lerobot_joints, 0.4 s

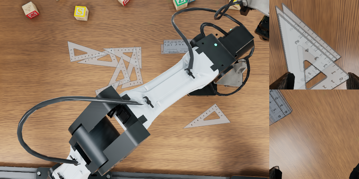R joints 2 119 96 -66 -1 -60, 401 -237 90, 1 1 -100, 88 -48 1, 72. L joints -50 127 97 -60 -1 39, 274 -69 35, 0 2 -100, -100 -3 0, 54. Camera 139 2 851, 13 11 -99, 3 -99 -11
{"right_j1.pos": 1.7, "right_j2.pos": 118.7, "right_j3.pos": 96.1, "right_j4.pos": -66.4, "right_j5.pos": -0.7, "right_j6.pos": -60.0, "right_grip.pos": 69, "left_j1.pos": -50.0, "left_j2.pos": 127.1, "left_j3.pos": 97.1, "left_j4.pos": -60.3, "left_j5.pos": -1.3, "left_j6.pos": 38.7, "left_grip.pos": 51}

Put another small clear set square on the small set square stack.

{"right_j1.pos": 1.7, "right_j2.pos": 118.7, "right_j3.pos": 96.1, "right_j4.pos": -66.4, "right_j5.pos": -0.7, "right_j6.pos": -60.0, "right_grip.pos": 71, "left_j1.pos": -49.8, "left_j2.pos": 127.7, "left_j3.pos": 95.5, "left_j4.pos": -57.4, "left_j5.pos": -1.1, "left_j6.pos": 38.7, "left_grip.pos": 48}
